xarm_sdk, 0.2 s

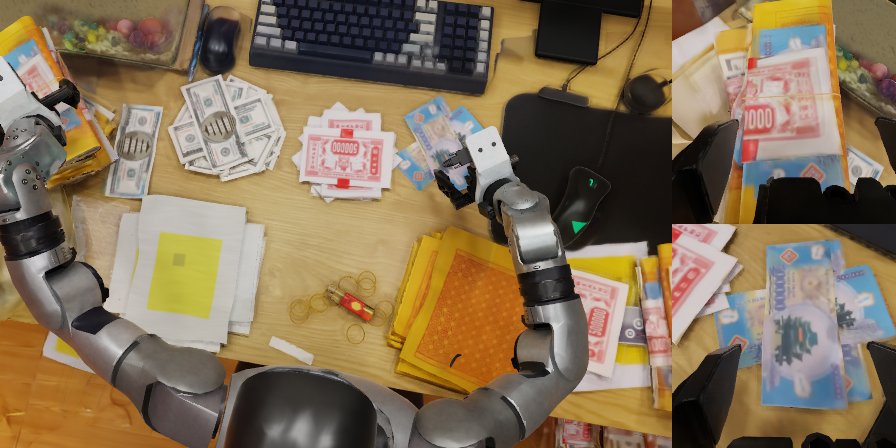R 389 -139 56, 55 42 -72, 60 -80 -1, 73. L 330 445 166, 59 45 -66, 64 -76 5, 81. Camera 80 -8 944, 20 4 -98, 19 -98 0
right.set_servo_cartesian([389.2, -139.1, 56.4, -178.8, -44.2, 35.7])
right.set_gripper_position(767)
left.set_servo_cartesian([329.8, 445.5, 165.9, 175.4, -48.2, 43.6])
left.set_gripper_position(842)

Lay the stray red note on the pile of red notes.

right.set_servo_cartesian([389.1, -139.0, 56.3, -178.8, -44.2, 35.7])
right.set_gripper_position(769)
left.set_servo_cartesian([328.6, 446.7, 168.2, 175.1, -48.3, 44.1])
left.set_gripper_position(846)
